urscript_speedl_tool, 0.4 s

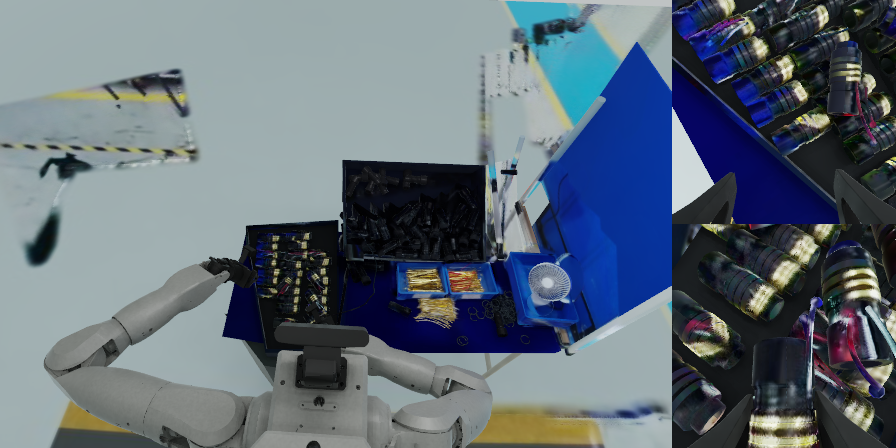R -77 1409 510, -42 70 58, 83 3 56, 37. L -315 1296 651, 31 88 36, 83 -7 -55, 58. Camera 1488, 1 83 56, 100 -1 0

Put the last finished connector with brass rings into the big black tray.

speedl(in_tool([-0.002, 0.002, 0.003, -0.02, 0.02, -0.02]), a=5) # right
rq_move(85) # right
speedl(in_tool([0.000, 0.000, 0.000, 0.00, 0.00, 0.00]), a=5) # left
rq_move(86) # left
